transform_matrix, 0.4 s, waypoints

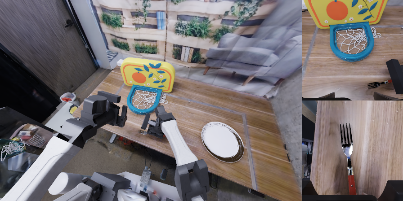R 396 36 31, -4 34 -94, 100 8 -1, 41. L 340 246 239, 76 -2 -65, 0 -100 2, 74. Camera 150 1 750, 55 20 -81, 34 -94 0
right matrix: -0.075 0.997 -0.037 0.396 0.937 0.083 0.338 0.036 0.340 -0.009 -0.940 0.031; gripper: 0.041
left matrix: 0.654 -0.004 0.756 0.340 0.013 -1.000 -0.016 0.246 0.756 0.020 -0.654 0.239; gripper: 0.074

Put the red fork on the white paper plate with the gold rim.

right matrix: -0.062 0.997 -0.040 0.394 0.941 0.071 0.330 0.035 0.332 -0.017 -0.943 0.002
left matrix: 0.655 -0.004 0.756 0.340 0.013 -1.000 -0.016 0.246 0.756 0.020 -0.654 0.239
